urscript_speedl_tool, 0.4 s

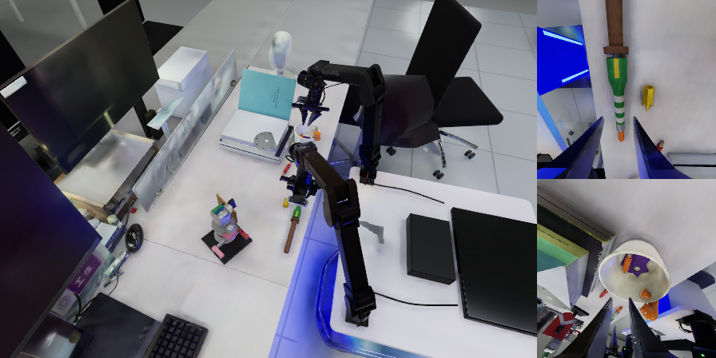R 169 910 1028, -20 94 -28, 96 24 13, 22. L 128 961 674, -1 100 -5, -96 0 29, 40. Camera 1023, 0 79 62, 100 0 0

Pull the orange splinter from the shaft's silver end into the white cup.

speedl(in_tool([0.000, 0.000, 0.000, 0.00, 0.00, 0.00]), a=5) # right
rq_move(189) # right
speedl(in_tool([0.001, 0.002, 0.039, 0.00, 0.00, 0.00]), a=5) # left
rq_move(135) # left
